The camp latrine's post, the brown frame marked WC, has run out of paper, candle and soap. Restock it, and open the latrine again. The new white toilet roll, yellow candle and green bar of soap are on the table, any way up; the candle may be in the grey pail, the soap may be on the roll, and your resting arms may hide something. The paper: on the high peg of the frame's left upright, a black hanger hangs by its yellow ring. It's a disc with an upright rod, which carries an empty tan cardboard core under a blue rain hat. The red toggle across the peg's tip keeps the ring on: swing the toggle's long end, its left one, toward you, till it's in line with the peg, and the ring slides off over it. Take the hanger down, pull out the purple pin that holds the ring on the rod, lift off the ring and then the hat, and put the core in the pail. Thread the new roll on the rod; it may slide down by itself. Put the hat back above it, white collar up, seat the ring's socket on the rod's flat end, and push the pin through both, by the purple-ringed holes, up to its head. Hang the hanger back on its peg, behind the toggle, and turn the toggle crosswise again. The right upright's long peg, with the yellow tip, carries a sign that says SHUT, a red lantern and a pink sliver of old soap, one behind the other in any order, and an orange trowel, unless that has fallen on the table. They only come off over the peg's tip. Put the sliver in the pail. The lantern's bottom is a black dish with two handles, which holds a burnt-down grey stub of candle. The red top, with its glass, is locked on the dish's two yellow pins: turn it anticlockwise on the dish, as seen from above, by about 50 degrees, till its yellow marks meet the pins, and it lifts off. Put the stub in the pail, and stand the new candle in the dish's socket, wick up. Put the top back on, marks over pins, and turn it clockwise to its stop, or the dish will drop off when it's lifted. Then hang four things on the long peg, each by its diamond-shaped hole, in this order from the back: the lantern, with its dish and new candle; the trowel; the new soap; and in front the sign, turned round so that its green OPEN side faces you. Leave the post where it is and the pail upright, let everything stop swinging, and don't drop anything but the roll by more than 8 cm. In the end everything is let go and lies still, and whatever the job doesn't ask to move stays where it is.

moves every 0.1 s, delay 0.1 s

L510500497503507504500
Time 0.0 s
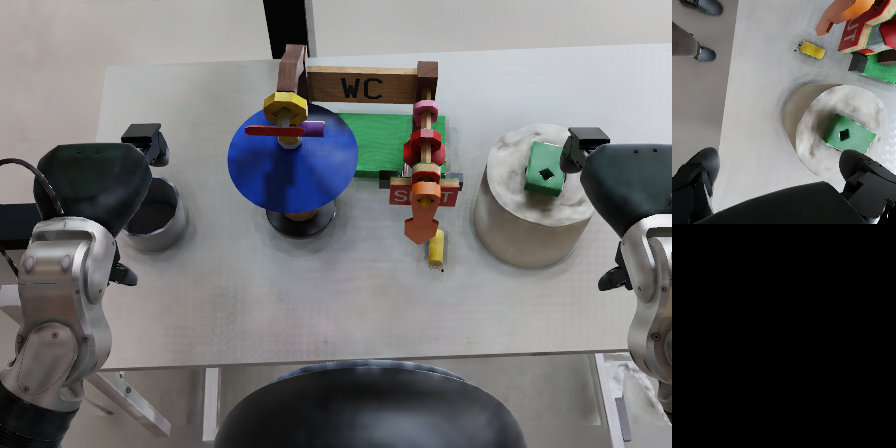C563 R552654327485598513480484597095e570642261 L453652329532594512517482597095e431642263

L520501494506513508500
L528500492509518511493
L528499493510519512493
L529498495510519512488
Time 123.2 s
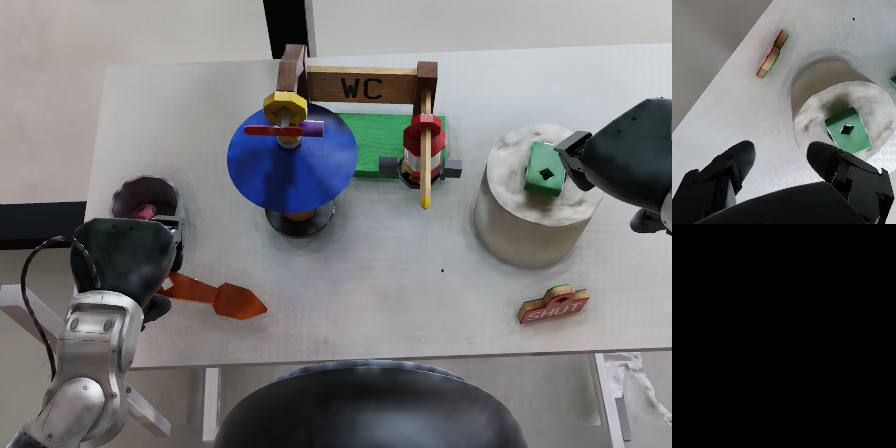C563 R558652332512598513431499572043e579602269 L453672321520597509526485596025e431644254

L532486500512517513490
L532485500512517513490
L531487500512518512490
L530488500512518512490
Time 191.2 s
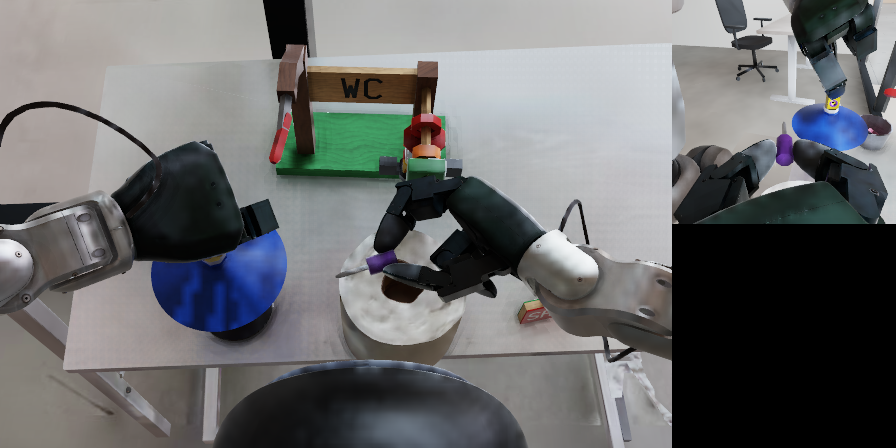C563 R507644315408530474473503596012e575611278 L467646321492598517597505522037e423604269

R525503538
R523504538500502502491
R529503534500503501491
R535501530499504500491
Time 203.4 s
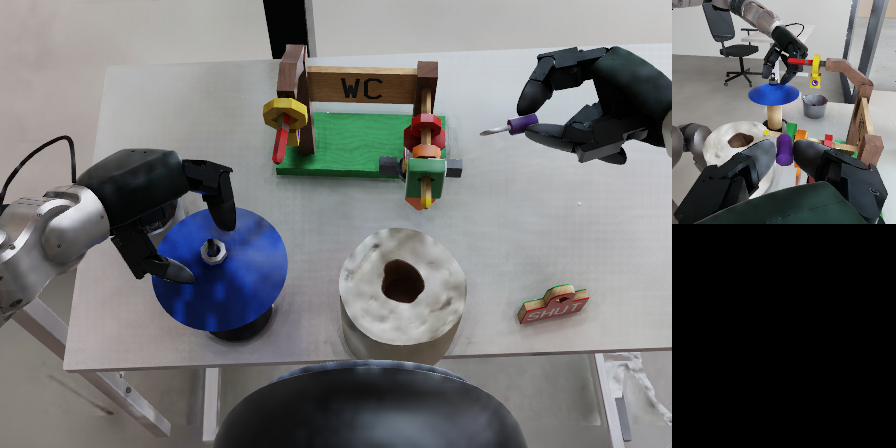C563 R538643345406525478478502598012e567617287 L466655322558572462554501584048e424610273

L503503499
L501502499
L501502499
hold
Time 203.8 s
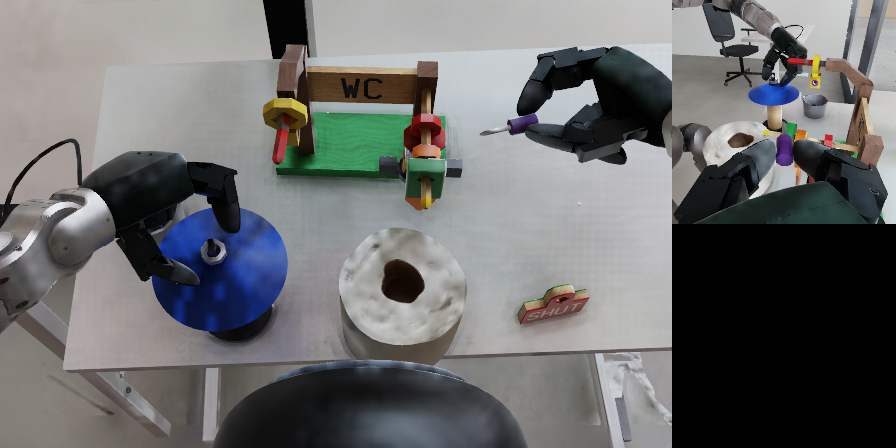C563 R538643345406525478478502598012e567617287 L466656322558572462554501584048e424610274

hold
hold
L500501500500500501460
L500500500500500500460
L500500500500500500465
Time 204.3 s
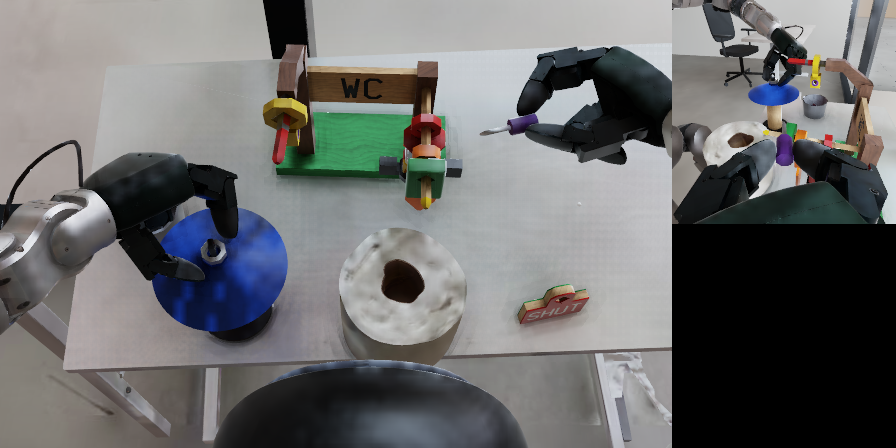C563 R538643345406525478478502598012e567617287 L466657322558572462553502585029e424611274

L500499500500500500483
L500499500500500500483
L500499500500500500483
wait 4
L501493501
L501486501
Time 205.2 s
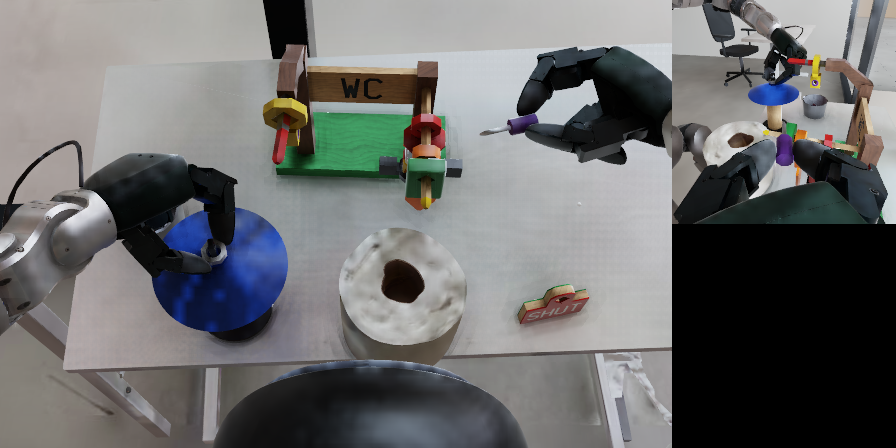C563 R538643345406525478478502598012e567617287 L466656322558572462554502584021e424610274

L501479501
L501476500
L501471499
L501466499
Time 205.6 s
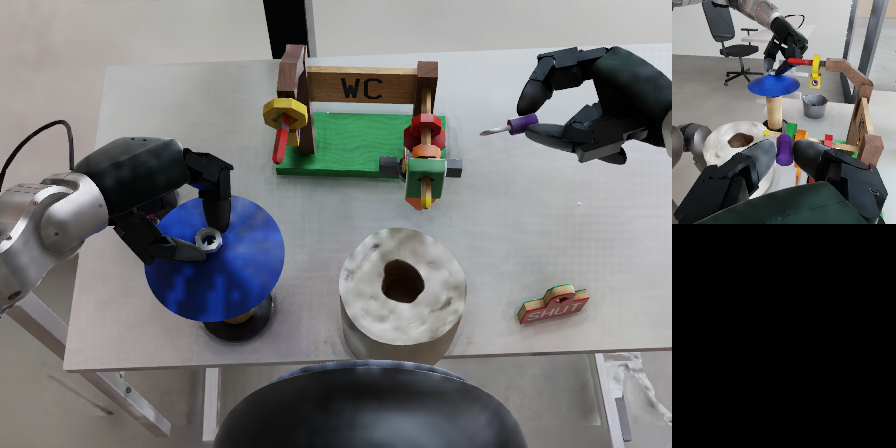C563 R538643345406525478478502598012e567617287 L466649322557573462554502584021e424607272

L489468502500496499490
L477473503499492499490
L466482504499490498490
L462488504500490498490
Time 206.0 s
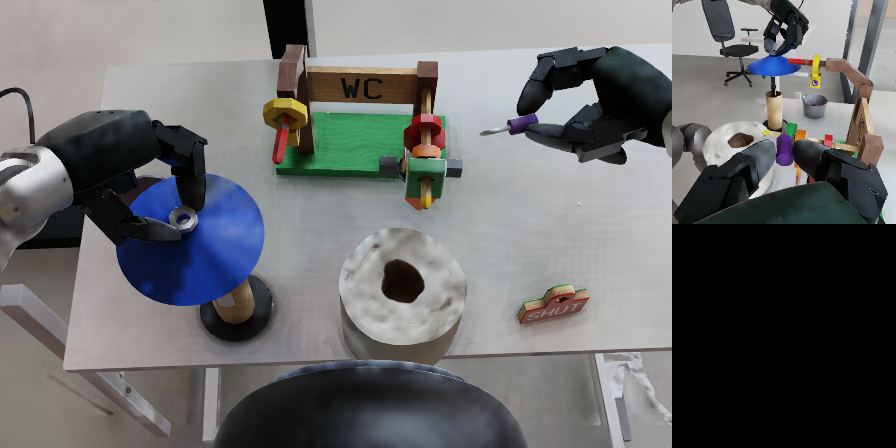C563 R538643345406525478478502598012e567617287 L461639322558573464549503587021e423603269

L470494503501493498490
L470502500501492498490
L468510498500490498490
L475509498500492499490
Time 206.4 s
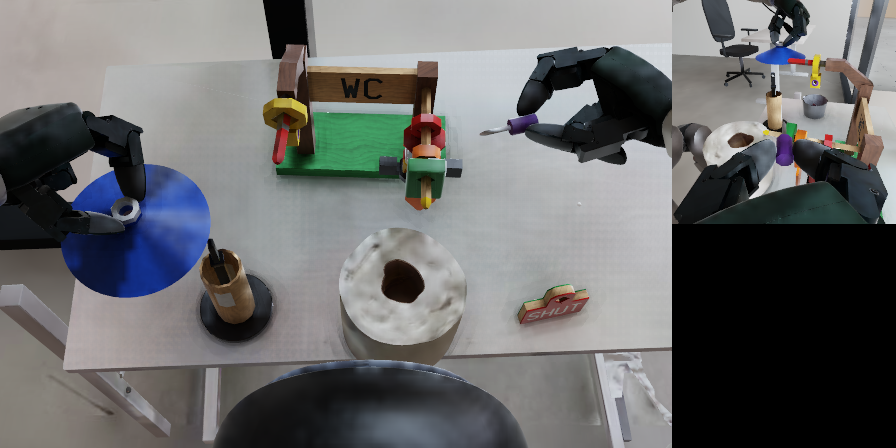C563 R538643345406525478478502598012e567617287 L450639323562572471540502591021e422602265

L481516498501492499490
L481525496501492499490
L480527494500491499490
L482529494500492500490
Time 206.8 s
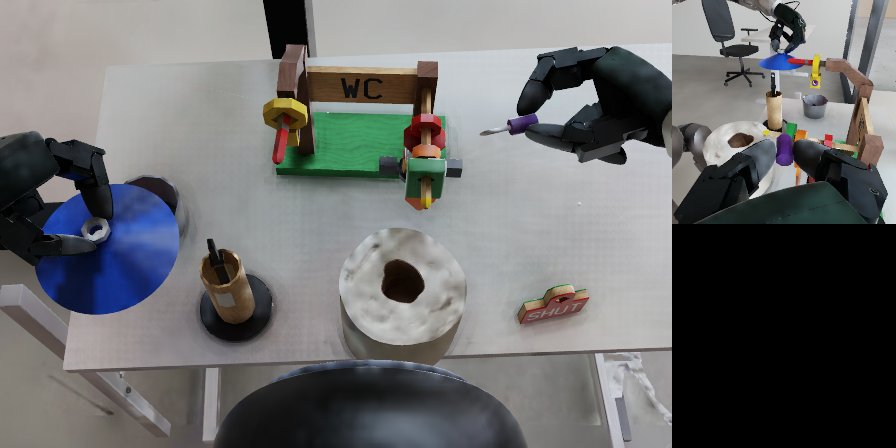C563 R538643345406525478478502598012e567617287 L441647321566572478530502595021e421603263

L483532492500493500490
L481537491500492501490
L483538491501492501490
L484539492500492501490
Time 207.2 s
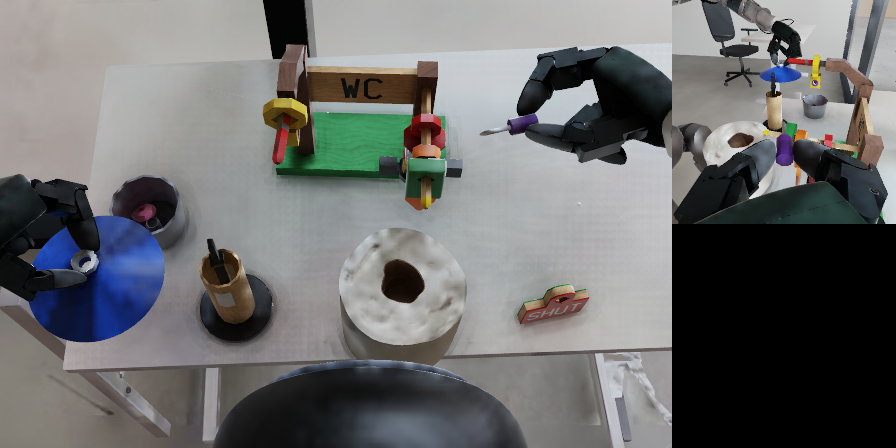C563 R538643345406525478478502598012e567617287 L437657319568571483522502597021e421606263

L487532493500493500490
L489533497500492501490
L491533498500492501490
L492528499499493502490
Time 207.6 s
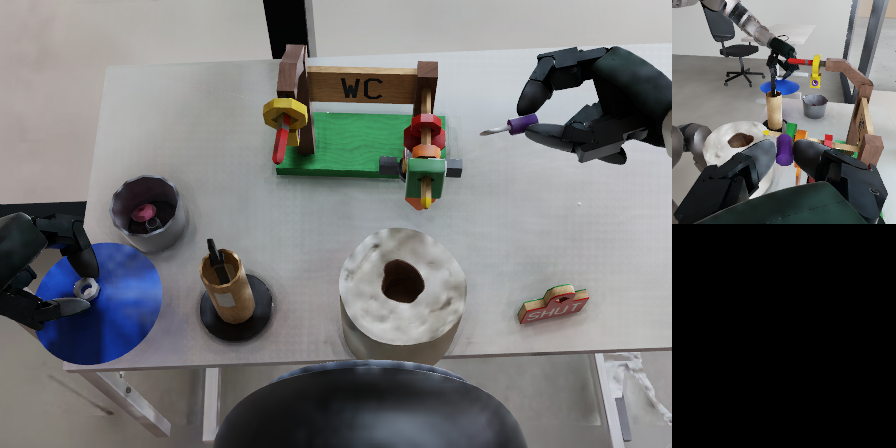C563 R538643345406525478478502598012e567617287 L434669317570571489514501599021e421611265

L492523500499493502490
L494521502500493502490e501516501
L495521502499493502490e502516500
L495514504501494502490
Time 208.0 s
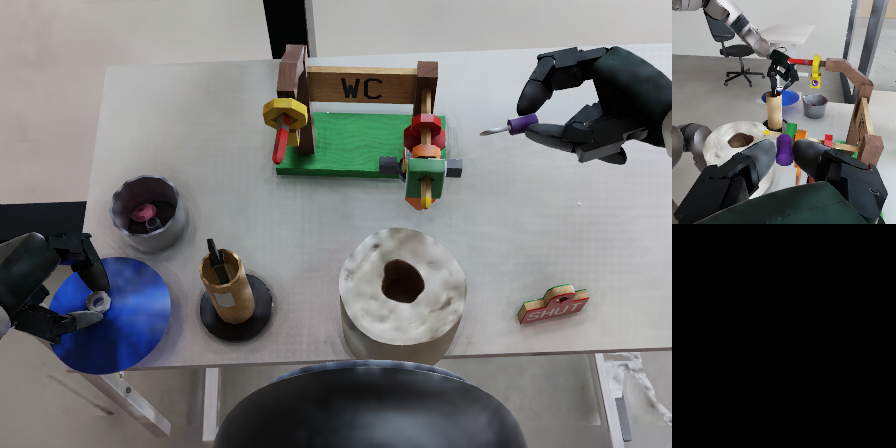C563 R538643345406525478478502598012e567617287 L434677318570571493507502600021e422617266

L495510504501496502490
L495511500
L495511498
L495511497
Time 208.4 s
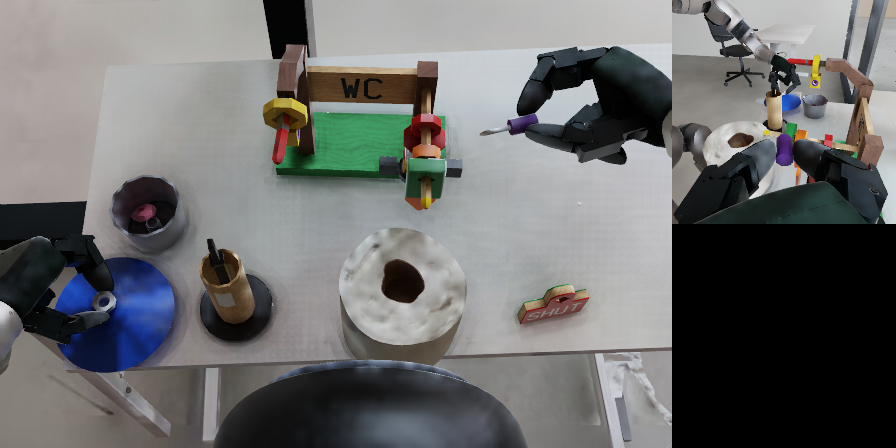C563 R538643345406525478478502598012e567617287 L434681319570571497503501600021e422621267

L496508497
L496508497
L496509497
L496508496
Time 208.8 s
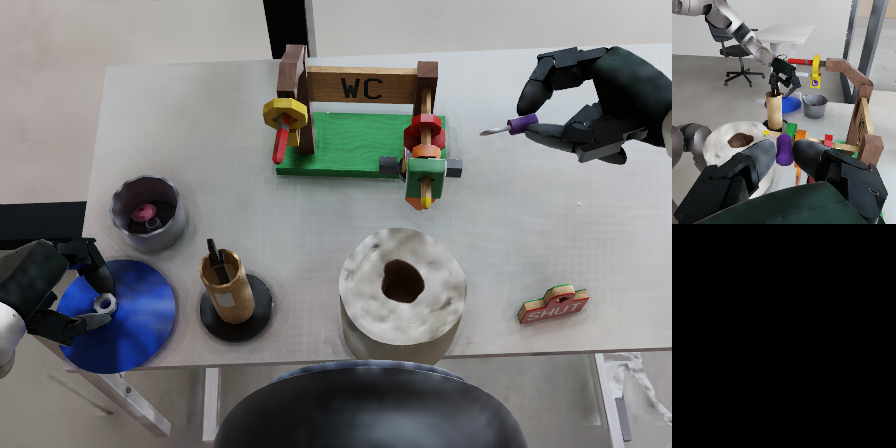C563 R538643345406525478478502598012e567617287 L434683320570571497503501600021e423622268

L496505496
L496503496
L497503496
L497503496499500501522
L497503496499500501522
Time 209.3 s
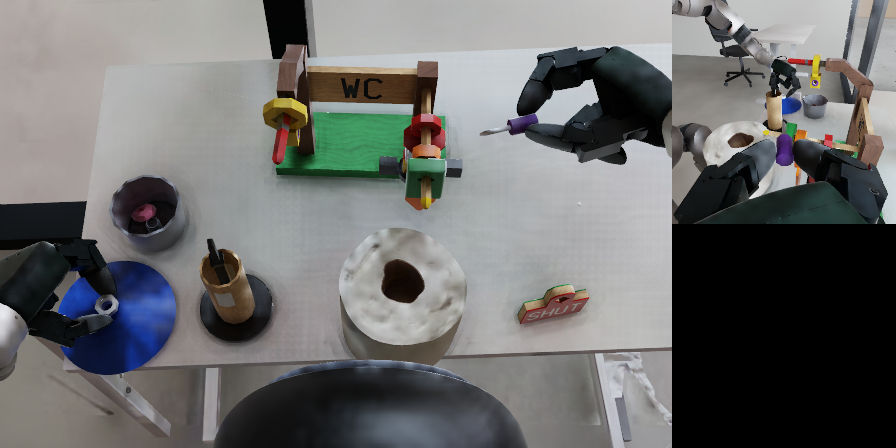C563 R538643345406525478478502598012e567617287 L434684320570571497503501600021e423623268

L497503497499499501519
L497502497499499501512
L498502498499500500509
L500501499500500500507
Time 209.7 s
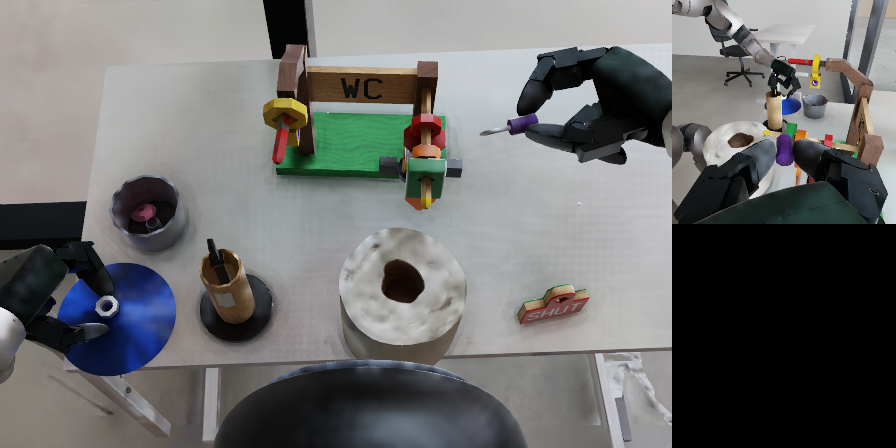C563 R538643345406525478478502598012e567617287 L433684319569572497503501600031e423623268

L500500500500500500506
L501500499500500500505
L500500500500500500505
L500500500500500500505
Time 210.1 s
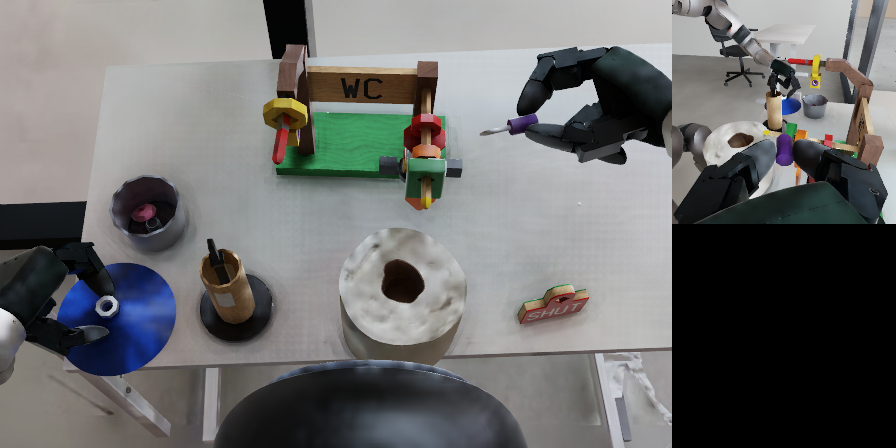C563 R538643345406525478478502598012e567617287 L433685319569572497503501600033e423623267

L500500500500500500505
L500500500500500500505
L500500500500500500505
L494493501500500500505
L487487502500500500505
L489478504499502496507
L495472507500503492507
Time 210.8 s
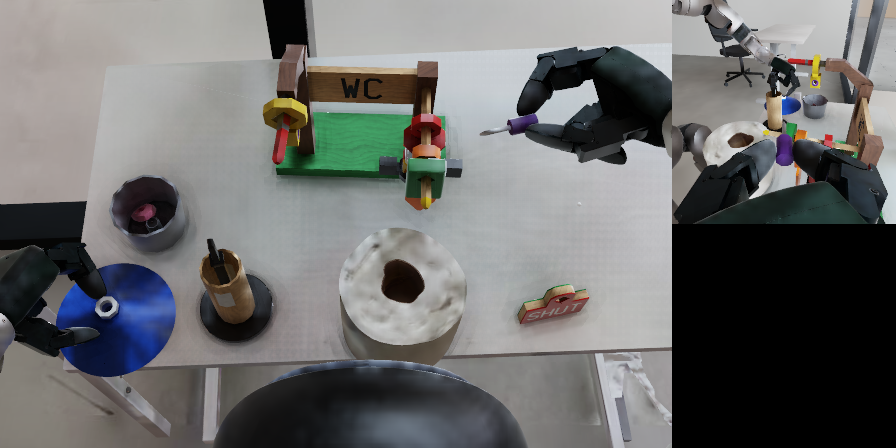C563 R538643345406525478478502598012e567617287 L431683318569572495504503600034e423622267

L514466510500506487517
L529464512500508483516
L541462513499510481525
L545463513499510480521
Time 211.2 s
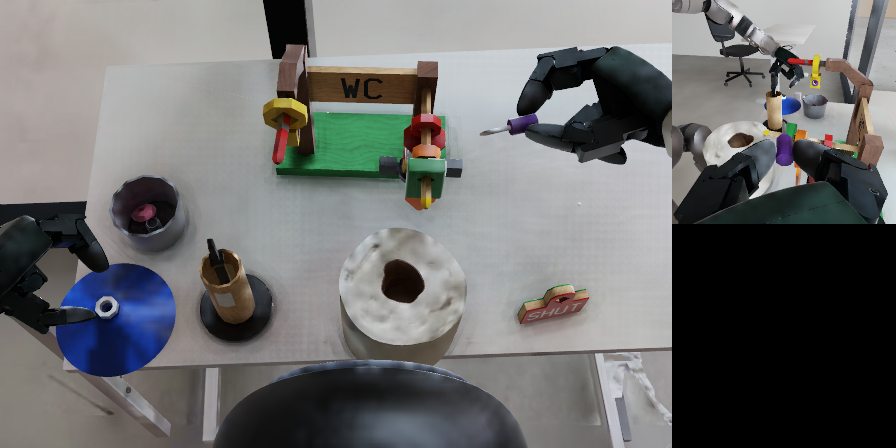C563 R538643345406525478478502598012e567617287 L436672321578562487513504599043e422619268

L546462513498510480520
L546462513498510480516
L539475508499509483512
L529488504499506486509
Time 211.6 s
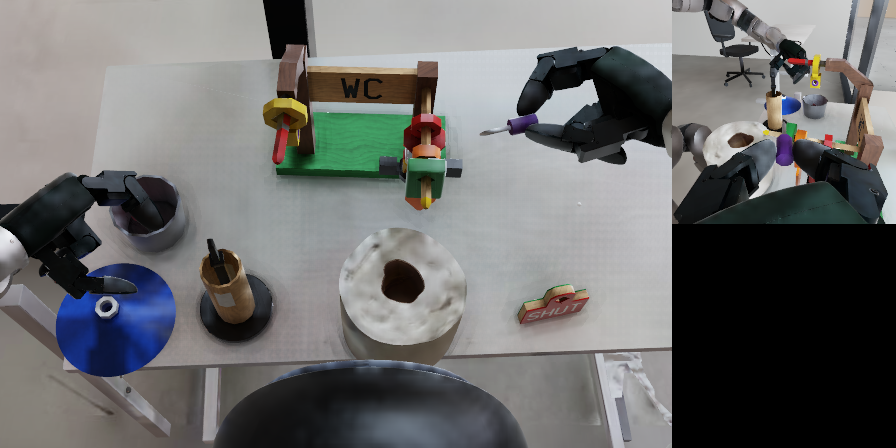C563 R538643345406525478478502598012e567617287 L450661325587544476526503597058e423617271

L522494502500504490507
L514494502501503493506
L511497501501501496506
L510499501501501497505
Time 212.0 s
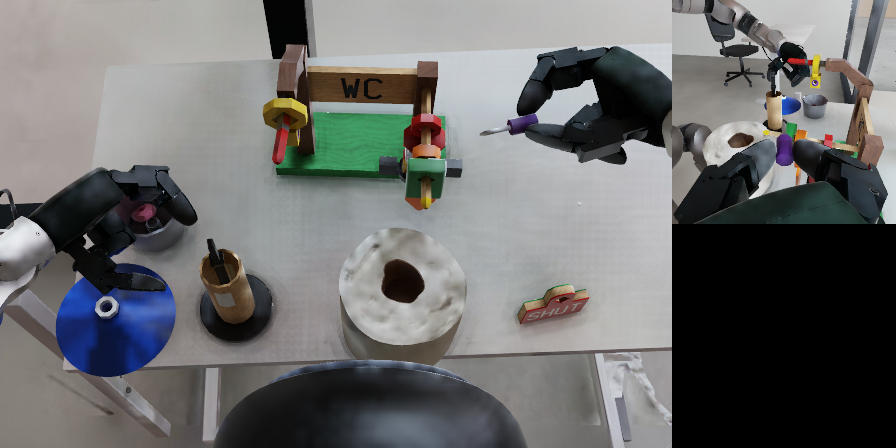C563 R538643345406525478478502598012e567617287 L457660324589535470531503595061e424619273

L509501501501500497505
L508503500501500498505
L508504499501500499505
L509503499501501499505
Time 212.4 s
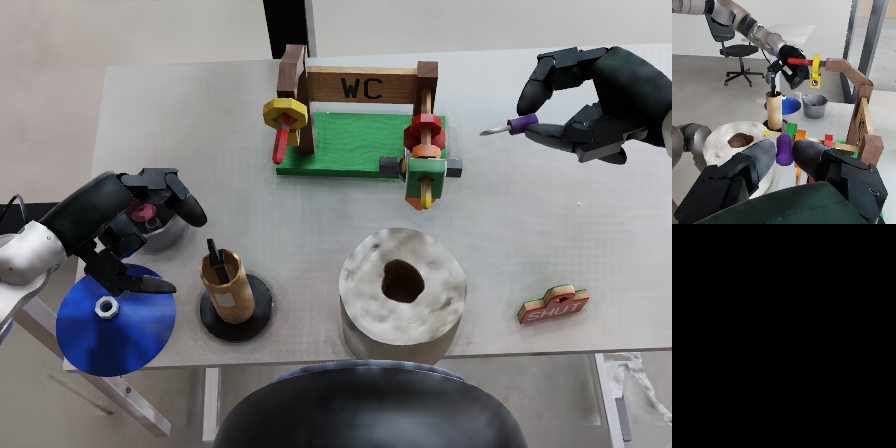C563 R538643345406525478478502598012e567617287 L459661324590533471530502595062e425620273

L508502499501501499505
L505500500501501499505
L503498501501501499505
L503498501501501499505
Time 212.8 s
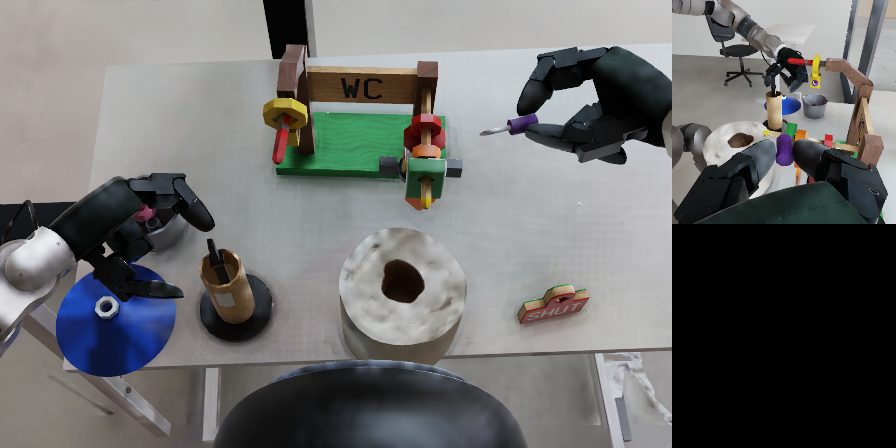C563 R538643345406525478478502598012e567617287 L461662324590533471530501595062e425621273

L503497501501501499505
L503497501501501499505
L502498501501500499505
L501498501501500500505
L501498501
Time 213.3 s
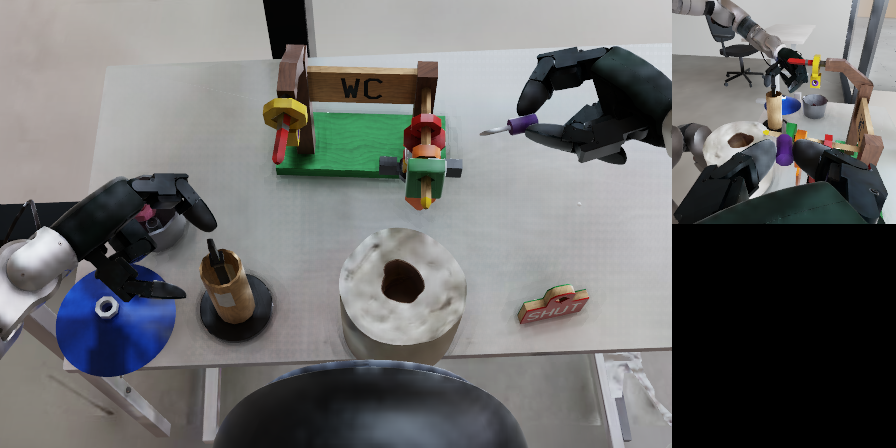C563 R538643345406525478478502598012e567617287 L461662324590533471531501595062e425621273

hold
hold
hold
L503503497
L507507494
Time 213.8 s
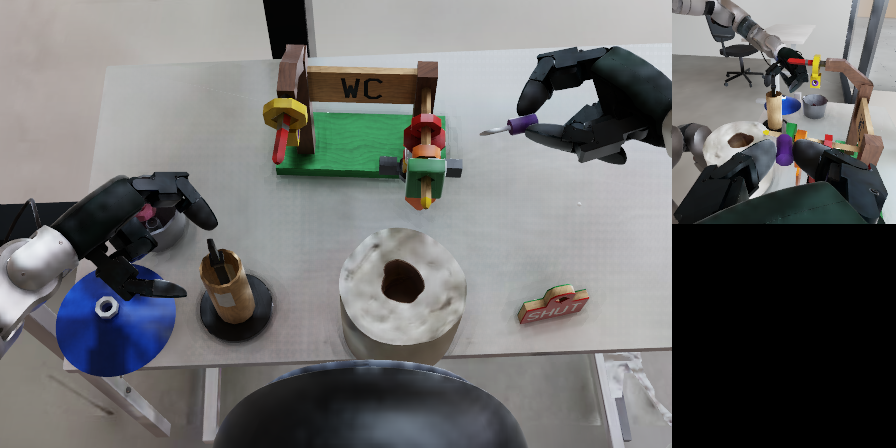C563 R538643345406525478478502598012e567617287 L461662324590533471531500595062e425621273

L506507494
L506509495
L506509496
L507510496
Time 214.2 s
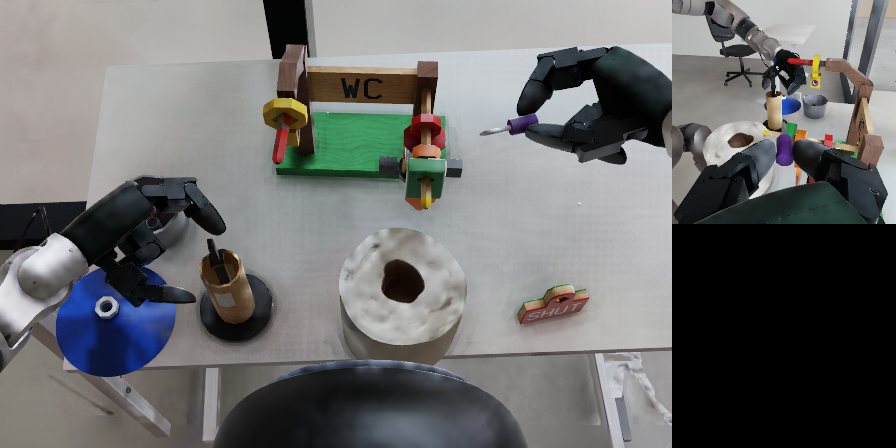C563 R538643345406525478478502598012e567617287 L463663323590533471531499595062e425621273

L505508496
L505507496
L505508496
L507509495
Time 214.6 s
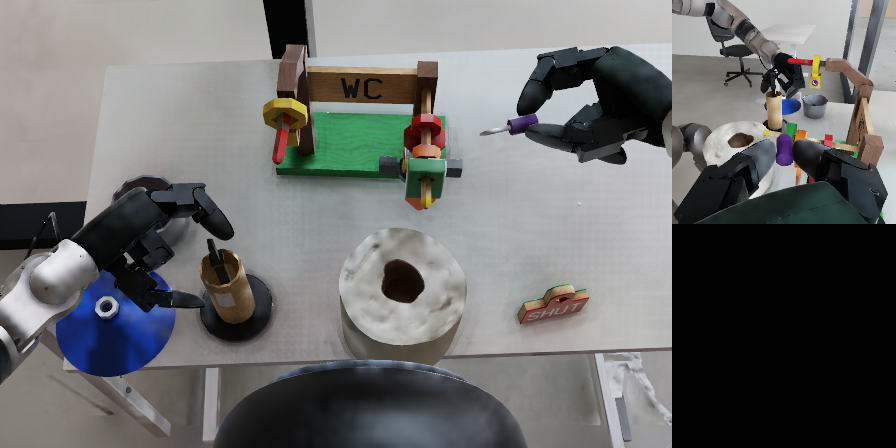C563 R538643345406525478478502598012e567617287 L465665323590533472530499595062e425622273

L505507496
L504505497
L503505498
L503505498
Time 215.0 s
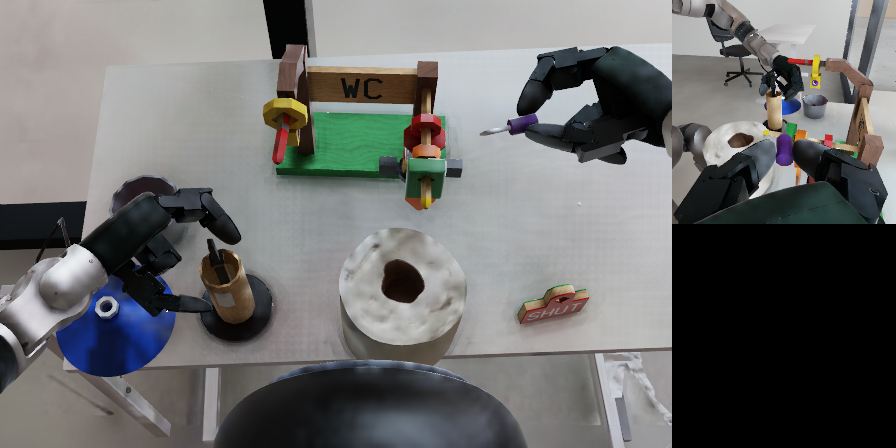C563 R538643345406525478478502598012e567617287 L467666322590533472530499595062e425623273

L502504498
L500503498
L500503498
L500503498
L500503498
L500502498499500500460
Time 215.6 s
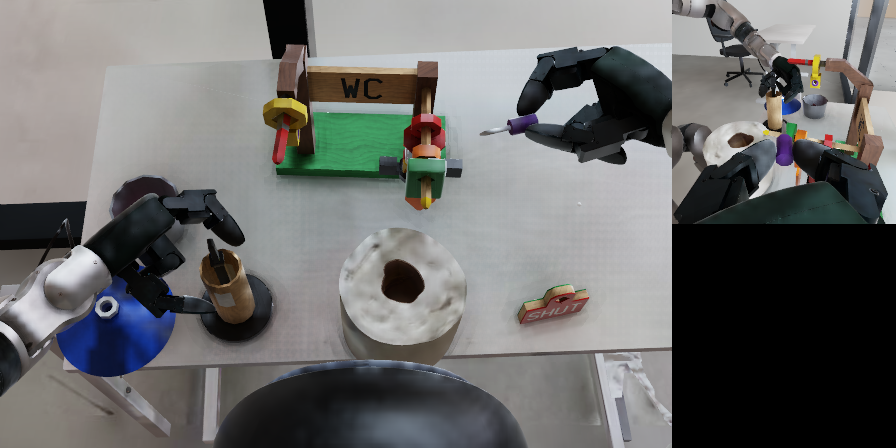C563 R538643345406525478478502598012e567617287 L467667322590533471531500595062e426623273

L500502499499500500460
L500501499499500500460
L500501500500500500463
L500500500500500500465
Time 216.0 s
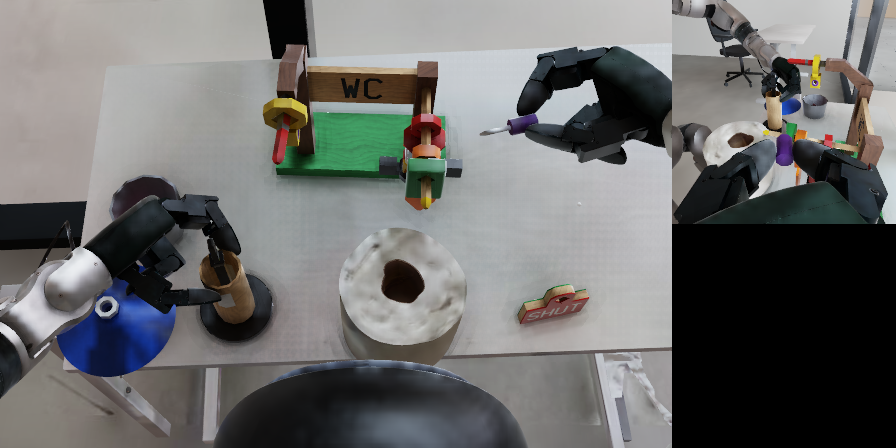C563 R538643345406525478478502598012e567617287 L467667322590533471531500595039e426624273

L500500500500500500465
L500500500500500499465
hold
hold
hold
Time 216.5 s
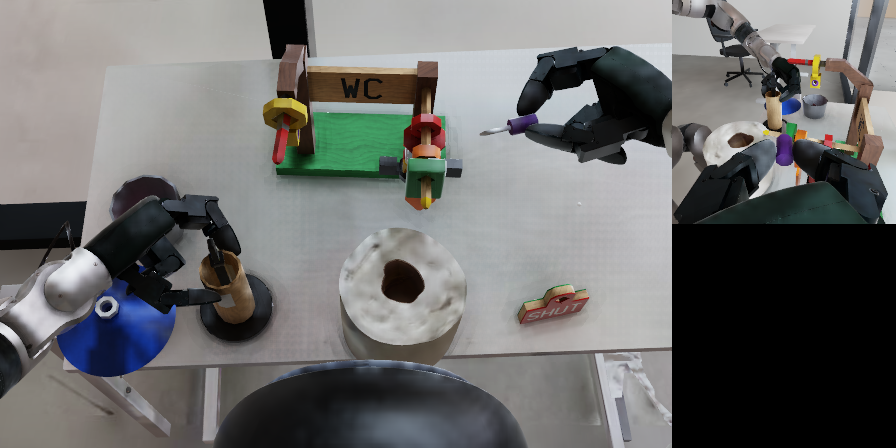C563 R538643345406525478478502598012e567617287 L467667321590533471531500595039e425623273

hold
L501491500
L501482500
L502468500
L502458501
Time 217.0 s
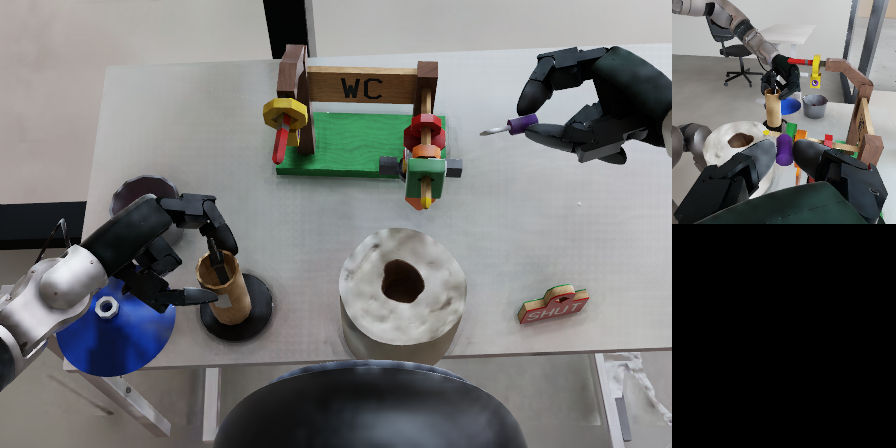C563 R538643345406525478478502598012e567617287 L467664321589534470531501595039e425621272

L503450501
L504447500
L504445500
L504446499
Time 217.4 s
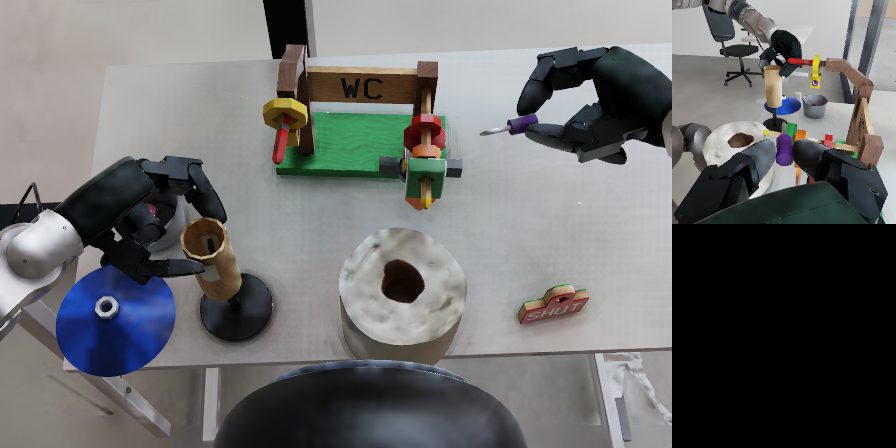C563 R538643345406525478478502598012e567617287 L467648321589534471531501595039e422611269

L503446500
L502447500
L498456508501496499490
L493465515502492499490
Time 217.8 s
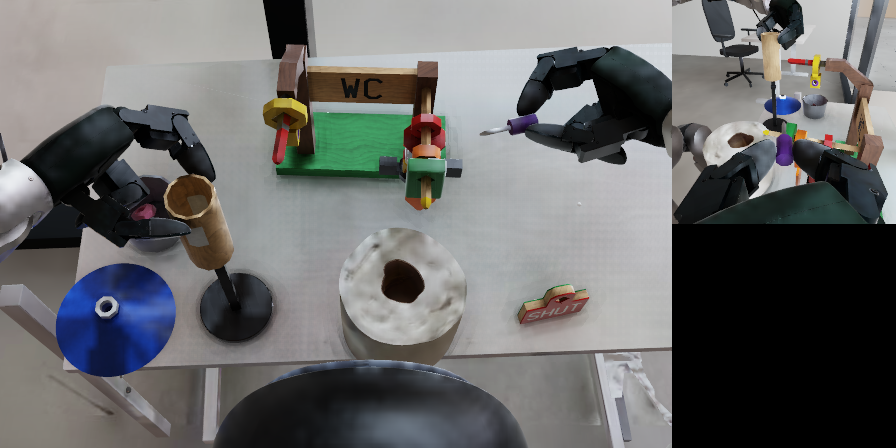C563 R538643345406525478478502598012e567617287 L467630322590533471531501595039e422603266

L485487523501489498490
L478503528501487497490
L476517525501487497490
L475524520501487499490
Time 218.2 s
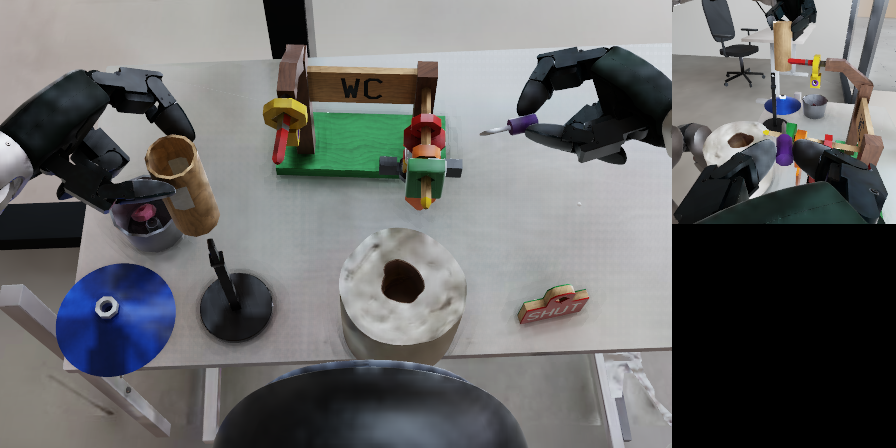C563 R538643345406525478478502598012e567617287 L463628328593531481520501598039e422604268

L480522514501490500490
L480520518502491501490
L478520522503490501490
L475521525503489501490
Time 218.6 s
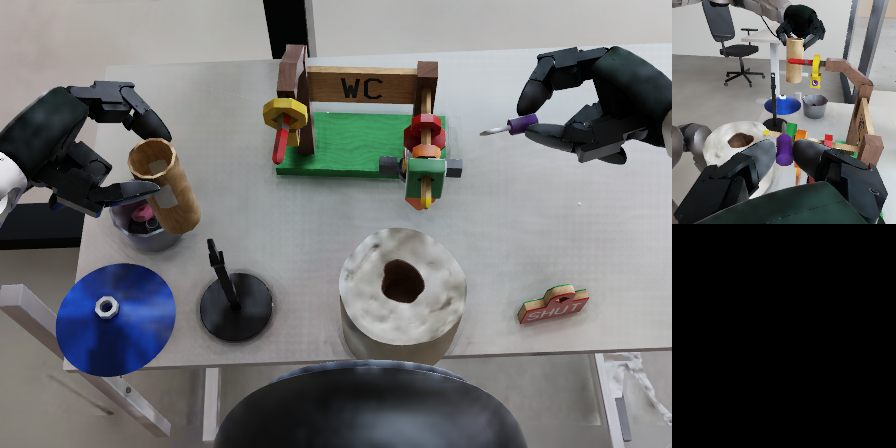C563 R538643345406525478478502598012e567617287 L457637334595529492508503600039e423608270

L473521525503488502490
L473521524502489502490e507522513
L474519522502489503490e508521512
L479508517503491502490
